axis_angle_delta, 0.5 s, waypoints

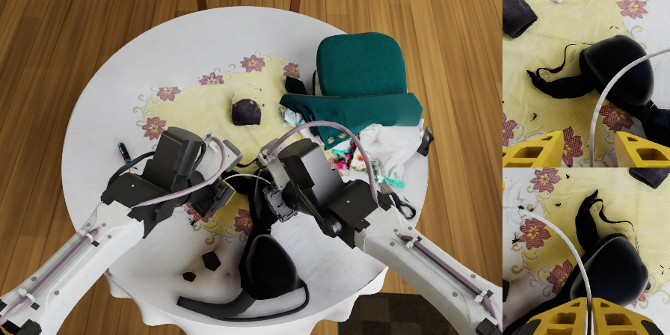R 351 -3 180, 46 41 -79, 66 -75 -1, 2. L 358 106 179, 46 -43 -77, -68 -73 1, 34. Camera 32 34 904, 45 1 -90, 5 -100 1

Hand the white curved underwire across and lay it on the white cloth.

right position: 0.0 -0.9 0.1; rotation: -0.38 -0.92 -0.13 0.9; gripper: 0.0
left position: -0.9 2.3 2.4; rotation: 0.25 0.67 0.70 3.0; gripper: 3.5
